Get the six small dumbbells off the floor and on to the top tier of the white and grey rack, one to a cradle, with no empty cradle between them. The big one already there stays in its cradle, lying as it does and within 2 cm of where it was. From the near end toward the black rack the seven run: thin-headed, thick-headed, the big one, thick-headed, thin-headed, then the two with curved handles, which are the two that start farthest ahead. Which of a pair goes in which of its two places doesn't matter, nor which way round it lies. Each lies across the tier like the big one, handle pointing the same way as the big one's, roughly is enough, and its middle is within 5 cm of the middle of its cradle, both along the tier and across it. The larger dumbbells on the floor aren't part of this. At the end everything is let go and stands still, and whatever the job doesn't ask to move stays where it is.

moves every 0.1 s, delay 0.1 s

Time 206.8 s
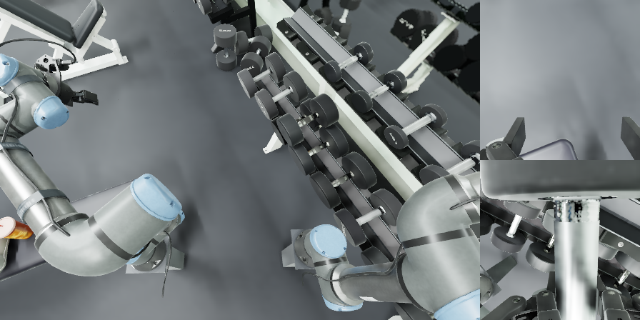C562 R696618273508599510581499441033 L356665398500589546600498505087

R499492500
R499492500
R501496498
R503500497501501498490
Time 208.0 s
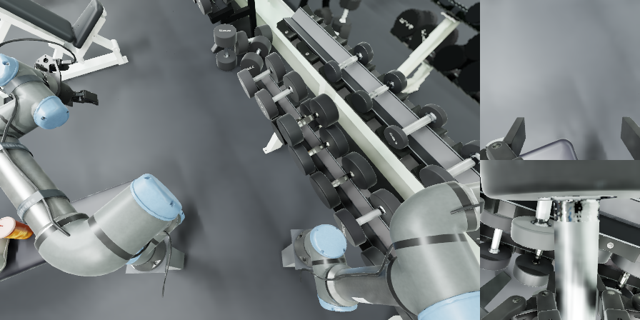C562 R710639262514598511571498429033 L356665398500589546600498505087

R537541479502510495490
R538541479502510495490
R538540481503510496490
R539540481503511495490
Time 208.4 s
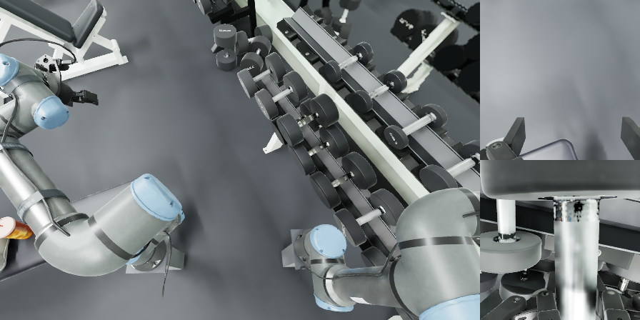C562 R722656255518598512561498421033 L356665398500589546600498505087

R540539483503510495490
R540538484502510495490
R538533487502508495490
R535530489502508495490
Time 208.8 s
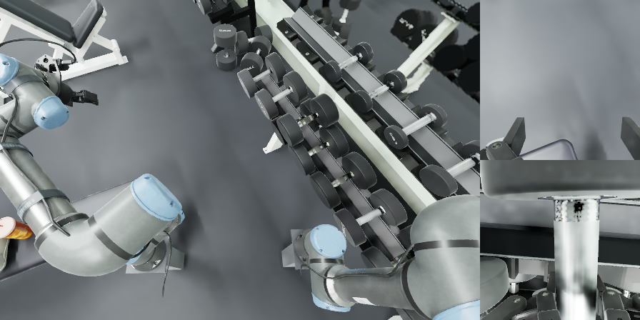C562 R736674249522597512551499414033 L356665398500589546600498505087

R529524493502506495490
R526521495501505496490
R518516498501503496490
R515512500500502496490
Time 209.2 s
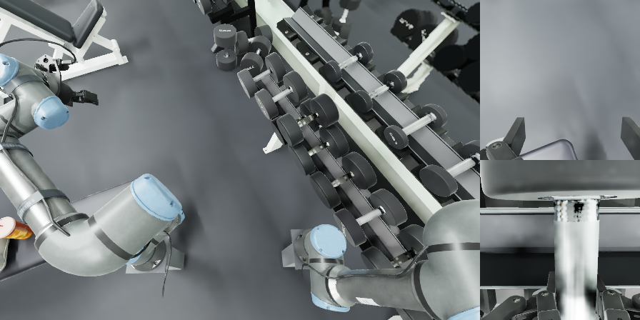C562 R745686246525596512544500410033 L356665398500589546600498505087

R509506501500501497490
R507501501
R505495501
R504491501500499497490
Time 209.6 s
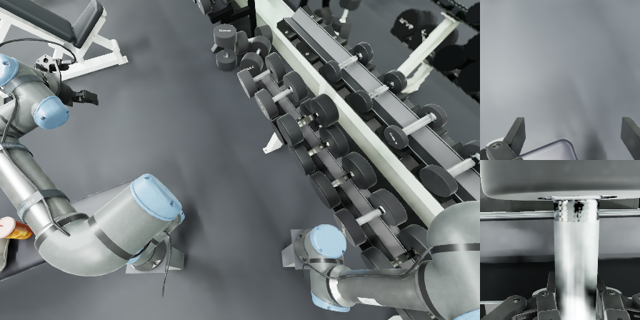C562 R748692246525596512543500410033 L356665398500589546600498505087

R504489501500499497490
R503489501500499497490
R503489501500500497490
R503488500500500497490
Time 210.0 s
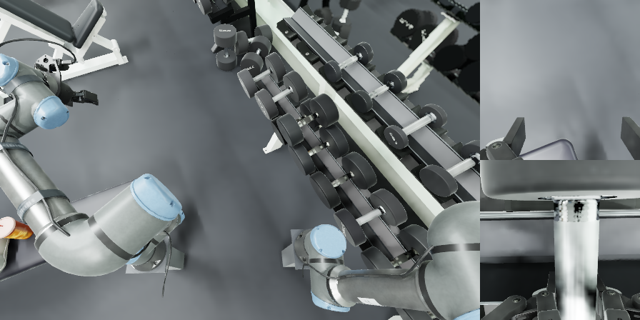C562 R748692246525596512543500410033 L356665398500589546600498505087

R503488500500500497490
R504488500500500497490
R504488501500500497490
R505490501501500496490
R506493500501500496490
R509498501501500496490
R511502499501500496490
R510504501501500496490
R508502501501500496490
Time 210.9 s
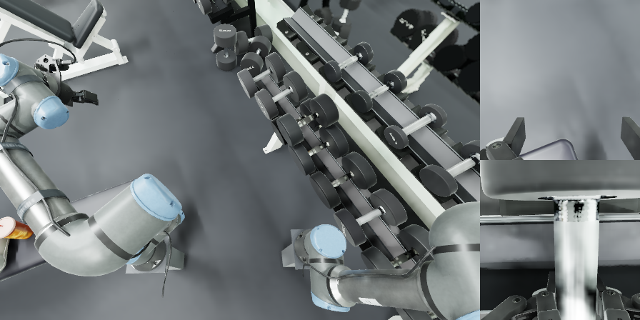C562 R750696247527595513543500410033 L356665398500589546600498505087

R505498501
R505495501
R505492501500500497523
R504491501500500497523
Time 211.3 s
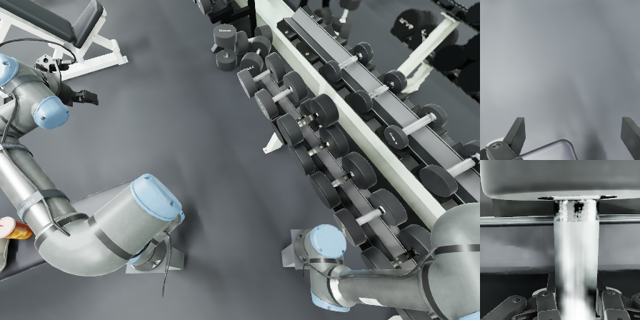C562 R751699247527595514543501410033 L356665398500589546600498505087

R504490501500500497523
R500500500500500500516
R500500500
hold
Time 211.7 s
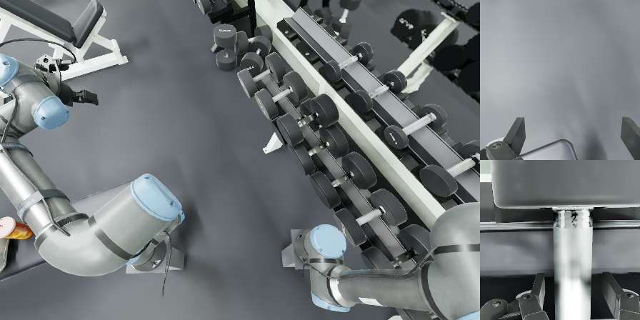C562 R752697247529595514543500410056 L356665398500589546600498505087

R500497500
hold
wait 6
R498493499
R496487498
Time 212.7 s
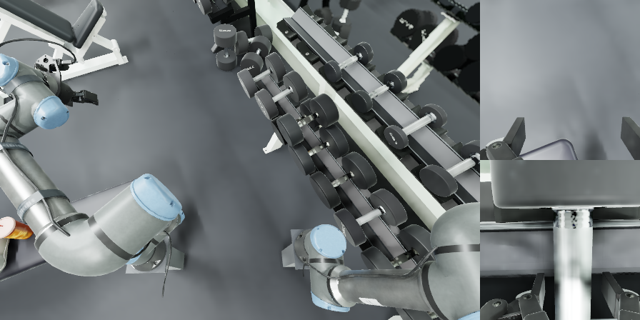C562 R752697247529595514543500410056 L356665398500589546600498505087

R491470496
R487458493
R479442490499500501500
R473435487498500503500
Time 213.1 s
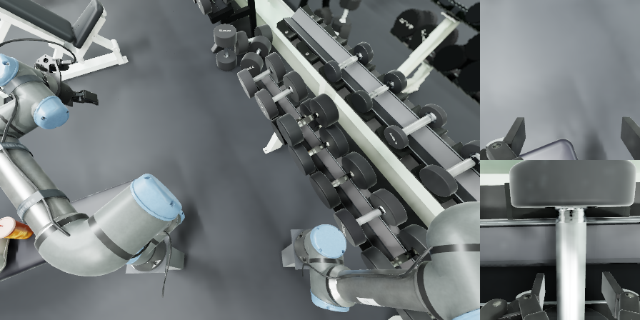C562 R748686245528595513543500410056 L356665398500589546600498505087

R463448484496500507500
R456466481494500510500
R464484483498500503500
R477486486503500494500
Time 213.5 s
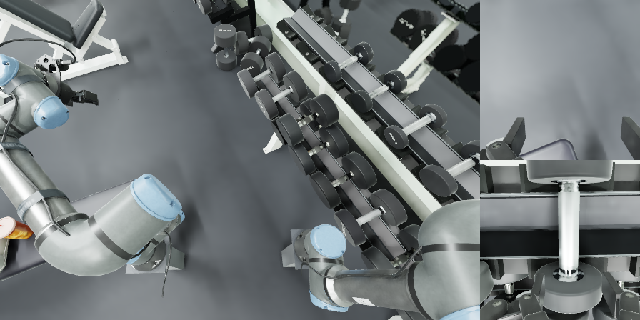C562 R735669240520598509544499410056 L356665398500589546600498505087

R491492492506501490500
R495494496504500493500
R499497498502500497500
R499499499
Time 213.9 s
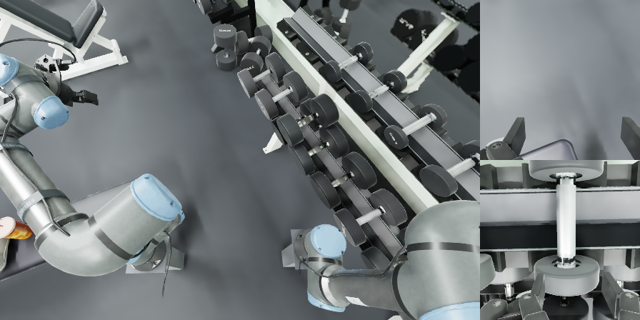C562 R731666237529595513543500410056 L356665398500589546600498505087

hold
hold
hold
hold
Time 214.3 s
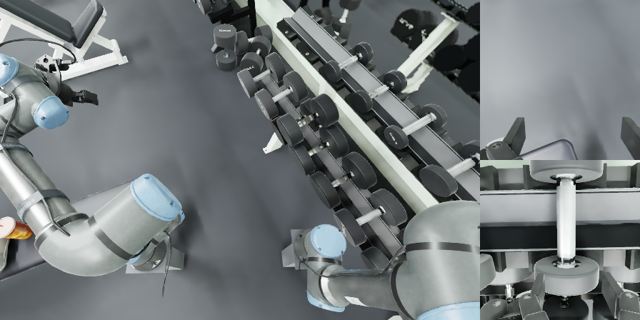C562 R731666237529595514544500410056 L356665398500589546600498505087

hold
hold
hold
hold
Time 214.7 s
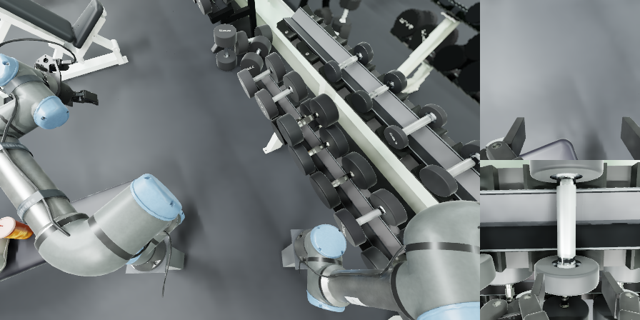C562 R731666237529595514544500410056 L356665398500589546600498505087

hold
hold
hold
hold
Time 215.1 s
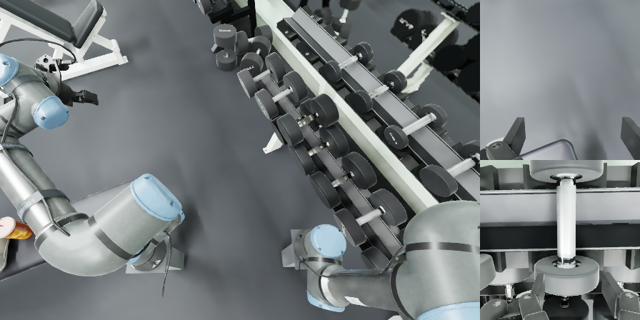C562 R731666237529595514543500410056 L356665398500589546600498505087

hold
hold
hold
hold
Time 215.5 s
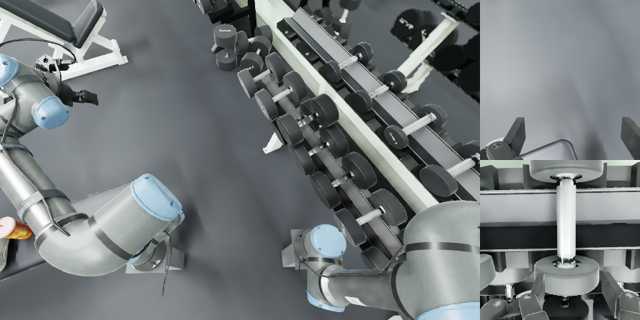C562 R731666237529595514543500410056 L356665398500589546600498505087

done
